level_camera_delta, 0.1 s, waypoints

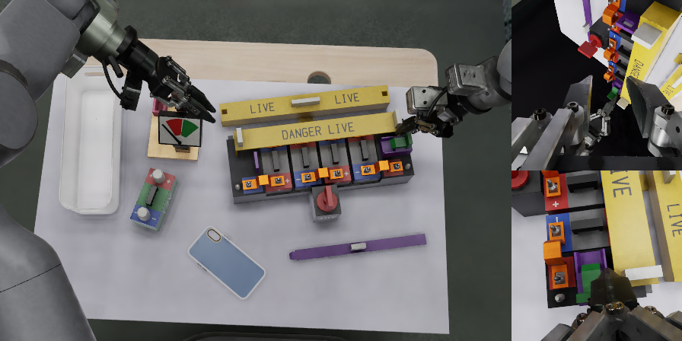R 262 1116 375, -47 88 -6, -12 0 99, 0. L -77 1016 376, 73 56 -40, -5 62 79, 31. Camera 1230, 0 97 26, 100 0 0

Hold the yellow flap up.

R501500501500500500500 L491491524512509509501
